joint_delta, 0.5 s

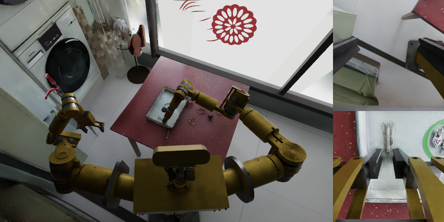R joints -18 98 30 -42 54 84 -3, 443 36 22, 12 22 -97, 88 -48 0, 19. L joints 35 49 -63 -113 -77 135 -69, 346 485 91, -2 -1 -100, 1 -100 1, 91. Camera -160 41 1217, 49 -1 -87, -4 -100 -1

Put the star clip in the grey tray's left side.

R526500507484509532515502
